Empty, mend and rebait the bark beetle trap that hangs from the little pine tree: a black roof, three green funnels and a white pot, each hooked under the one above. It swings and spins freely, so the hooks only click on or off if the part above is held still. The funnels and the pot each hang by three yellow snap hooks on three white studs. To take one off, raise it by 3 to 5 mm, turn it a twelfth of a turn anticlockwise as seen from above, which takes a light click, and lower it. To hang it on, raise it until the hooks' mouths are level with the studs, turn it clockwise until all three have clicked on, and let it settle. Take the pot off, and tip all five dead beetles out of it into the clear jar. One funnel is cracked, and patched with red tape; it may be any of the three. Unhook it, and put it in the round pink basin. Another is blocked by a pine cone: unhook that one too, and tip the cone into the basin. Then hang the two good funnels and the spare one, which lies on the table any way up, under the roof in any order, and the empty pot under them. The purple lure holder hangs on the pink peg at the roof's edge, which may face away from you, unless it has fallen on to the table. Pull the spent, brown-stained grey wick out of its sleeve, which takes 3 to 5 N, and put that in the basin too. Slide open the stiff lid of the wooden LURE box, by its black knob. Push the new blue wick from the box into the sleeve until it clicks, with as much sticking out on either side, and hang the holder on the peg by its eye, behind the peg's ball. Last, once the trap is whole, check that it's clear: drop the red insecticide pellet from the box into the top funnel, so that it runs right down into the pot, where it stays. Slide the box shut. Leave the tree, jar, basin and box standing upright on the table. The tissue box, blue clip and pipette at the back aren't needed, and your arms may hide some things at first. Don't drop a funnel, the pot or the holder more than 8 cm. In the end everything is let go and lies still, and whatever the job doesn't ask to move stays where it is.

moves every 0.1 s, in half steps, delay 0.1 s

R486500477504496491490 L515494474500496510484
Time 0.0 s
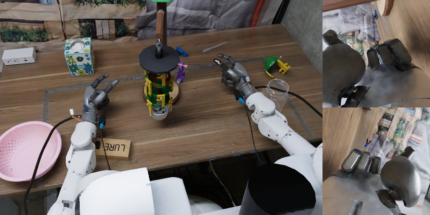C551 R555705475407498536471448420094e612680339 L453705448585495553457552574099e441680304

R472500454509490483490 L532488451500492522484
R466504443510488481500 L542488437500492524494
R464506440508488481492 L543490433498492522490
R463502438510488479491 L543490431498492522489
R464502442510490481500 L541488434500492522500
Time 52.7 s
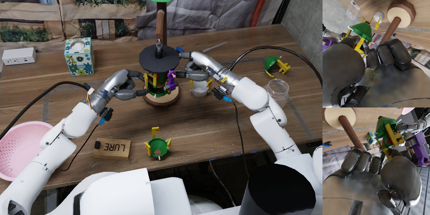C551 R507665423413549502498500400008e604688316 L488677416585551512485501599008e415656293

L506500487500474500495
L506500487500472500495
L508504487500470500495
L508508487500470500495
L508508489500480498495
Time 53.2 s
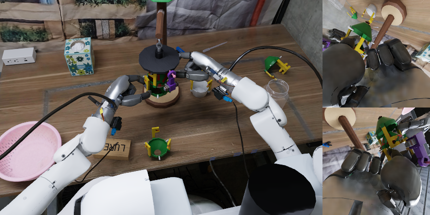C551 R507665423413549502498500400008e604688316 L489678414579552533461500592008e415654283

L508504491500492498495
L505500497
L504498499
L502496498
L502496498
L502496498
L502496498
L502496498
L502496500
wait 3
L500514500
L500532502
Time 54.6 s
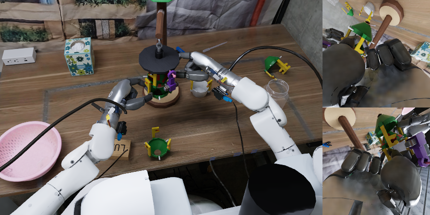C551 R507665423413549502498500400008e604688316 L490679413577551538455500590008e417656280

L498558502
L496570499
L472556487
L448538476
L431520469
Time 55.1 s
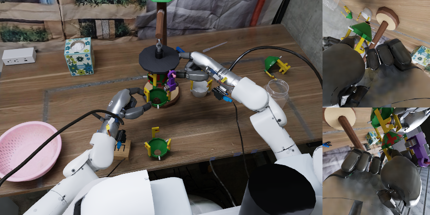C551 R507665423413549502498500400008e604688316 L487689411578550538456500590008e419659280

L425514466
L434510469
L432510471495500507495
L430510471492500509495
L432508473494500509495e491460474
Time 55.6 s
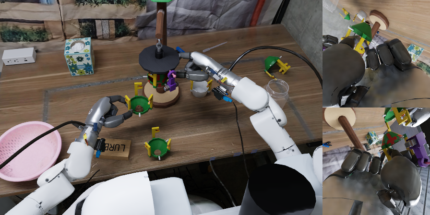C551 R507665423413549502498500400008e604688316 L471691404577552537456500590008e414648275

L432510473492500511495e498472465
L424510472490498512495
L420506473490498512495
L451508481494500509495e507496471
L453510481494500509495e515510464
